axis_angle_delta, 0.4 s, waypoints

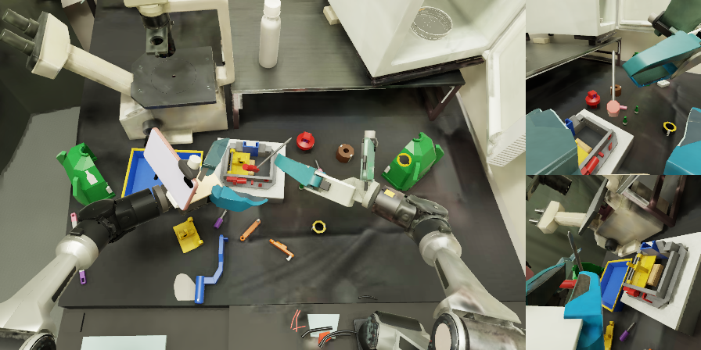R 348 -110 197, 66 71 -25, 25 -52 -82, 16. L 349 -33 189, 39 -90 -17, -92 -40 1, 11. Camera -2 10 846, 45 -10 -89, -12 -99 5

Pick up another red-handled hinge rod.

right position: -0.4 0.0 -0.2; rotation: -0.04 0.99 0.17 0.5; gripper: 1.7
left position: -0.2 0.2 0.3; rotation: -0.61 0.62 0.49 2.9; gripper: 0.0
